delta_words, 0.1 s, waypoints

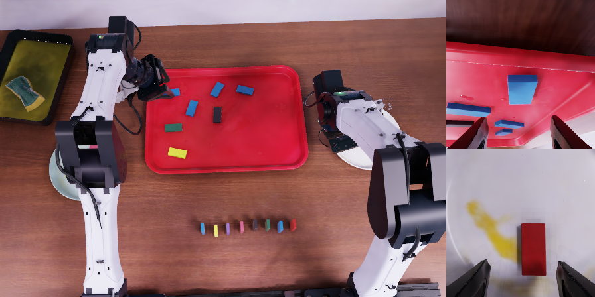R 306 862 372, 43 89 17, 22 8 -97, 47. L -143 861 506, 51 85 15, -23 -3 97, 46. Camera 902, 0 93 36, 100 0 0

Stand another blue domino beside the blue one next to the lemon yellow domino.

R right 6 up 2 away 1 tipright 2 close 1 L left 10 up 1 away 4 tipaway 2 tipleft 1
